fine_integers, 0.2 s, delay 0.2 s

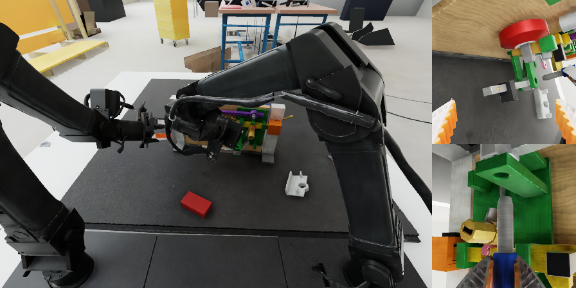R 339 -55 148, 66 -54 -53, 64 77 0, 15. L 350 145 136, 43 -84 -33, -30 -48 83, 59. Camera -123 -2 487, 76 2 -65, 2 -100 0
33851,-5478,14768,7257,20255,-4069,1457,34958,14497,13611,19601,-312,6591,5944

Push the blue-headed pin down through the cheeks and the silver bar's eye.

33779,-5443,14416,7205,20153,-4099,0,34960,14500,13608,19599,-329,6605,6020
